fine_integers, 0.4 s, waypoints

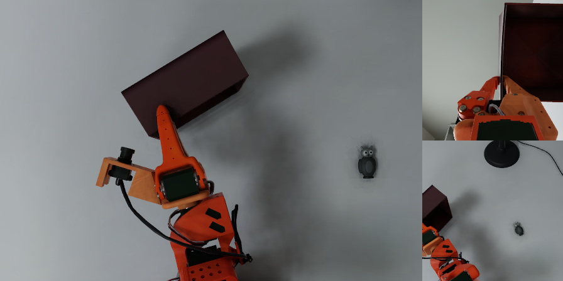R 225 71 147, 95 31 2, 2 0 -100, 3. Camera 190 33 606, 2 -2 -100, 2 -100 2
22483,7060,14678,-13269,9568,-9914,280

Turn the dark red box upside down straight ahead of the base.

22083,6725,13694,-13311,9605,-9882,0
